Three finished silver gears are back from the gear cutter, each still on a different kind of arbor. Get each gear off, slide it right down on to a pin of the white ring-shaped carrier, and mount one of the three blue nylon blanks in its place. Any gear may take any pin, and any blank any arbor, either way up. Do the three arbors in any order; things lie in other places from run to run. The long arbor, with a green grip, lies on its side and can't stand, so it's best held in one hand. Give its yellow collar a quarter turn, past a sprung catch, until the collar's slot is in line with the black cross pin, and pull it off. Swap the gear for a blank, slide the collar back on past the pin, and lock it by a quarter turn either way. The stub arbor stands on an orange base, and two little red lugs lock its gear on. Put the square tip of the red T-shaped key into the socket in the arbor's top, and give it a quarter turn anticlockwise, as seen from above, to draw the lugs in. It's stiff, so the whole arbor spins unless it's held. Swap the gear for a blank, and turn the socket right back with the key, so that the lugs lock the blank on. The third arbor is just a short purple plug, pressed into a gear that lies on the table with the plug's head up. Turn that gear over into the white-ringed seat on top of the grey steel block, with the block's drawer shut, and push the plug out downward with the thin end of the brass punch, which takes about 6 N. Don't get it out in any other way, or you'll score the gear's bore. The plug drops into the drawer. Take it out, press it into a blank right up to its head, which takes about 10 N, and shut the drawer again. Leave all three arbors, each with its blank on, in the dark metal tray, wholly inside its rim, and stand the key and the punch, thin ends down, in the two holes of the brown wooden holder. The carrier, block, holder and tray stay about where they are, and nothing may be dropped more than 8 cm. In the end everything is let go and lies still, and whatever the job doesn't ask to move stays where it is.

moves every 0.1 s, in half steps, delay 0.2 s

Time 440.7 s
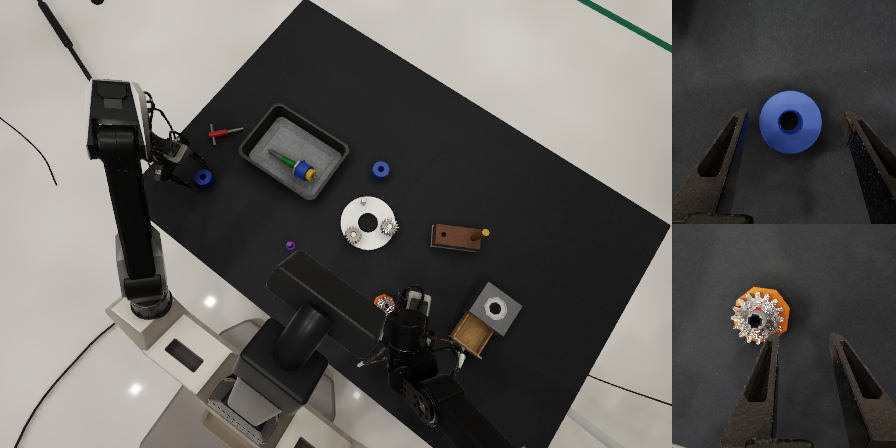C577 R536692241516587546595499469032 L412704327559576474461499408058

R617530416502538499500
R608532425503536498500
R577522450504524499500
R550516473506512501500
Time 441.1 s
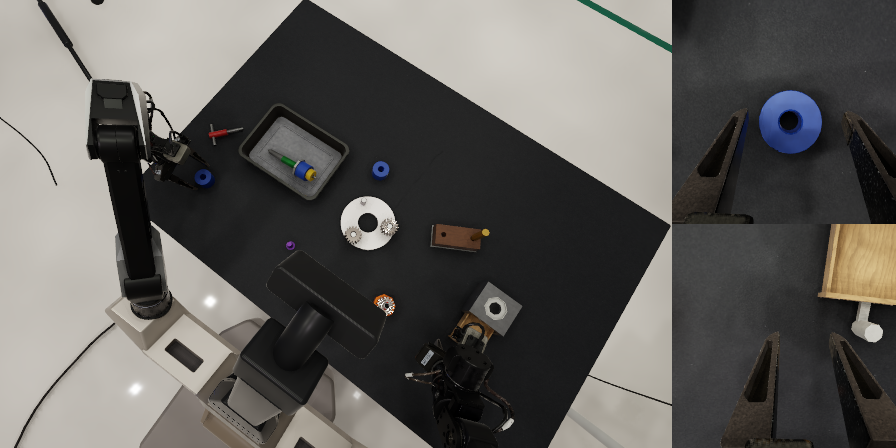C577 R560698225527587540584499446032 L412704327559576474461499408058

R522508493
R509506496
hold
hold
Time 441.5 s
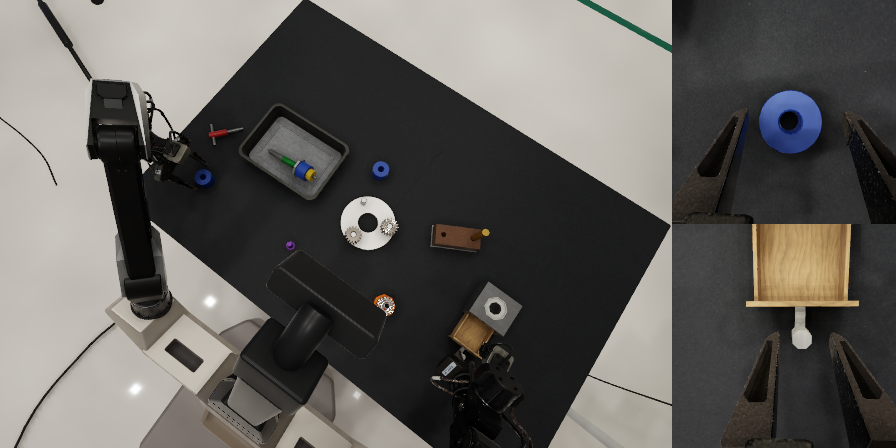C577 R569700220530586541579501439032 L412704327559576474461499408058

hold
R498520501
R499542498
R496540495
R498524497498500501500
